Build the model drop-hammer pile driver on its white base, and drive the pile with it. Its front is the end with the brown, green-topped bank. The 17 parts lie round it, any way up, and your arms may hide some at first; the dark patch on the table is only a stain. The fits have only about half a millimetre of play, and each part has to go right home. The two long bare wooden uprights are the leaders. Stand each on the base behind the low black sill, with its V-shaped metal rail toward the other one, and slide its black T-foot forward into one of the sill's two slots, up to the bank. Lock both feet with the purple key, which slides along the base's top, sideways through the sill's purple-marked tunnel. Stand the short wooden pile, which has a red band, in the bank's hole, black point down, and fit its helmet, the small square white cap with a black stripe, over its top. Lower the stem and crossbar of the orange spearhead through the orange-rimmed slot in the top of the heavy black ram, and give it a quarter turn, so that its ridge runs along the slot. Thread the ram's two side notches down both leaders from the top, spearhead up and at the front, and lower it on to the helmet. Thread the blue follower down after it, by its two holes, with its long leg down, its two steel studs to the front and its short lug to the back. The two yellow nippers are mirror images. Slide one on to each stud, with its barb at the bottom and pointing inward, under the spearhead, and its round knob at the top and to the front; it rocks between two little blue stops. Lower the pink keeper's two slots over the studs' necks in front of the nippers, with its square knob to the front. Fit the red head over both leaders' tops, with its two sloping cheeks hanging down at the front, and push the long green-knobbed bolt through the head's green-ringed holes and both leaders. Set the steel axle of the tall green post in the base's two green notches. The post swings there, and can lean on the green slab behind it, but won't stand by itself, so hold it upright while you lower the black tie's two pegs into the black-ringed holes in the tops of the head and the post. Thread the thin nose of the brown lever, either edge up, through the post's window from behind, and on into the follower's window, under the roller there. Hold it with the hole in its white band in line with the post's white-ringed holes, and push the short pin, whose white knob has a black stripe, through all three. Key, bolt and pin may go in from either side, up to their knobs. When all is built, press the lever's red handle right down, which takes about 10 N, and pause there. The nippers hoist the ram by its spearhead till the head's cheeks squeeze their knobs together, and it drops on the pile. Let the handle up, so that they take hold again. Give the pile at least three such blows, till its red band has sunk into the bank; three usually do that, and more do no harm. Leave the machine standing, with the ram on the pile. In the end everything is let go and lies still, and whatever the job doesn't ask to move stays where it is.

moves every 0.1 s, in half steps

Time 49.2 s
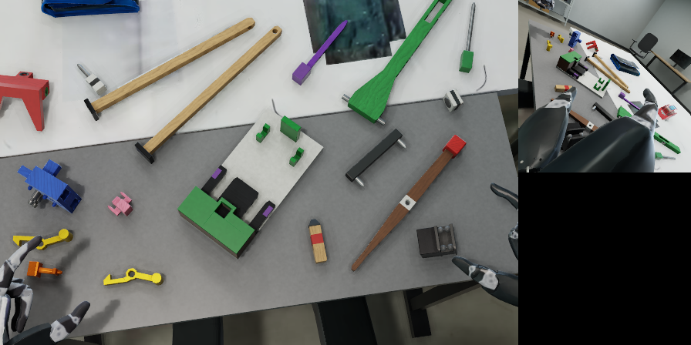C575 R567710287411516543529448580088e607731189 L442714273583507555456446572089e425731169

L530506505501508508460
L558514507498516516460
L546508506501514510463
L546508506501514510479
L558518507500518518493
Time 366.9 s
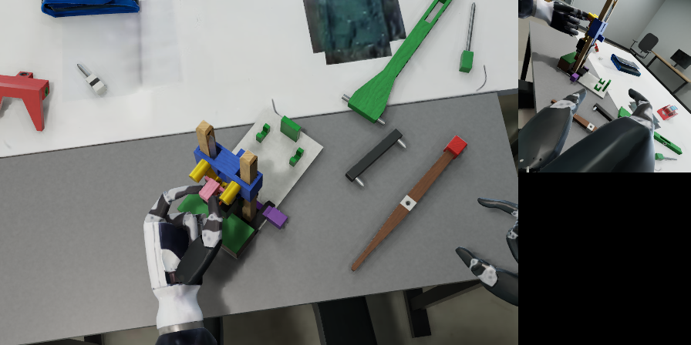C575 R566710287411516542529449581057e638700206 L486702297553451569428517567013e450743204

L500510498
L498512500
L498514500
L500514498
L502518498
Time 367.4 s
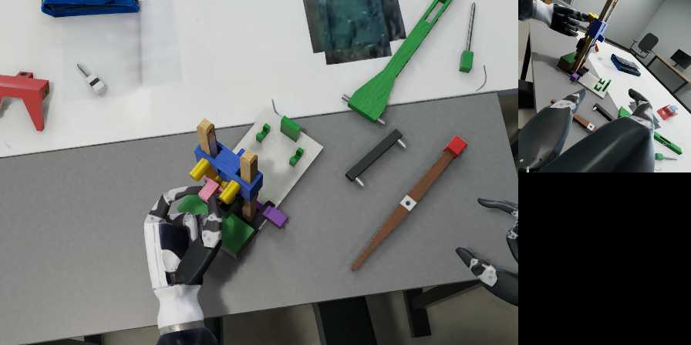C575 R566710287411516542529449581057e638700206 L486704297552450569428517567013e450743203

L502522498
L502514498
L502508498
L502506500
L502506500
L502506500
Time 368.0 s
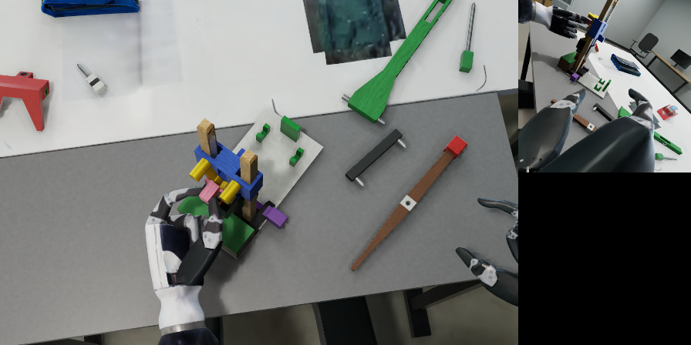C575 R566710287411516542529449581057e638700206 L486705297552450569428517567013e450743202

L502504500
L502504500
L502504500
hold
L500500500
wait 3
L500500500500500500523
L500500500500500500523
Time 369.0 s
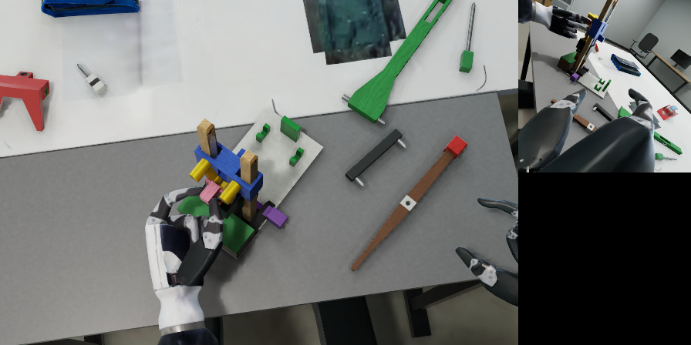C575 R566710287411516542529449581057e638700206 L486706297553451569428517567020e450743202

L500500500500500500515
L498496500502498498505
L498494500
L498496500
hold
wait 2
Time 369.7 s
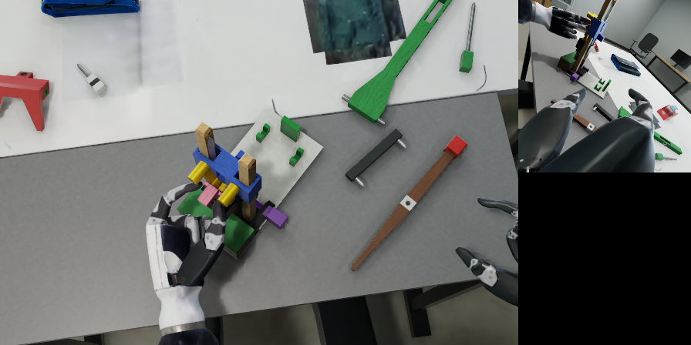C575 R566710287411516542529449581057e638700206 L486706297553451569428517567027e450743202

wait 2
L485502487502500502500
L470504473504500504500
L462506480507496513500
L459504492508492521500
L459498508512490527500
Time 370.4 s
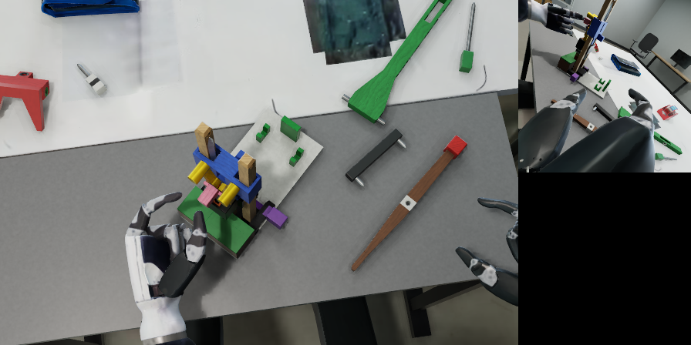C575 R566710287411516542529449581057e638700206 L479706294555452569424507565027e444742199

L460494516515490530500
L462490525515492532510
L463486527515492534510
L463484527517490536506
L465486527517490536500
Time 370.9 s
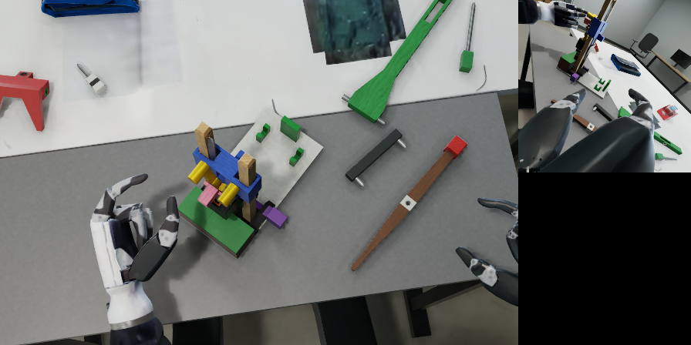C575 R566710287411516542529449581057e638700206 L470704299561459567421476557034e434739203

L467488529515492536500
L469488529513492535500
L471492531511492537500
L473496532509494537500
L477506536504494539500
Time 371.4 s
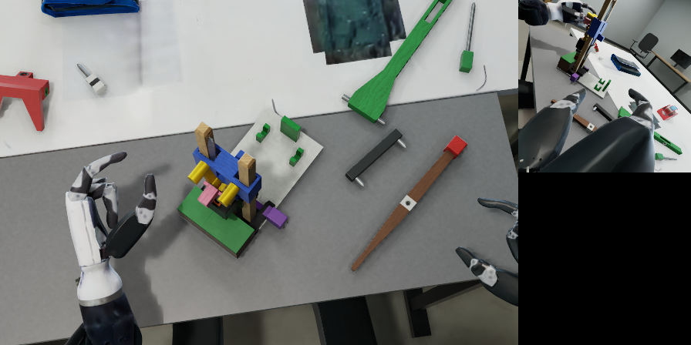C575 R566710287411516542529449581057e638700206 L464703305568473568430448549034e425734209

L480514538502494540500e471480527
L482524542498494540500e475480528
L478530544496494538500
L476532546494494538500
L474532546492494537500
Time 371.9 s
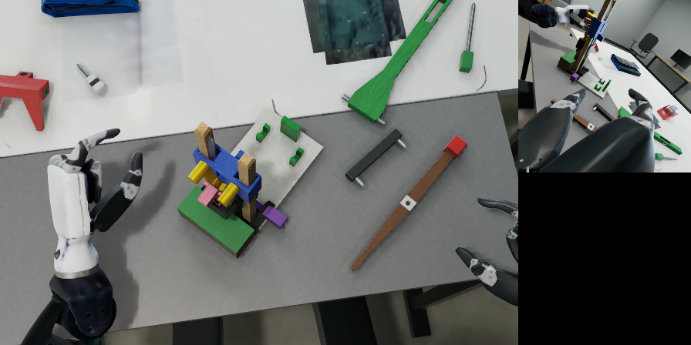C575 R566710287411516542529449581057e638700206 L460708314570494571446430547034e419730215

L470534545492492539500
L466534545492492539500
L460534542490492537500
L456534542490490537500
L450534541490490537500
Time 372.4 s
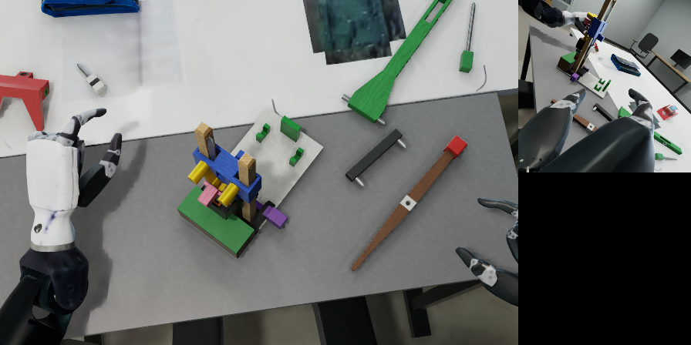C575 R566710287411516542529449581057e638700206 L452719324562524575470419550034e412723221

L446534543488490537500
L440530541488488537500
L436526538489488535500
L457514526494492522500
L454514524494492522500
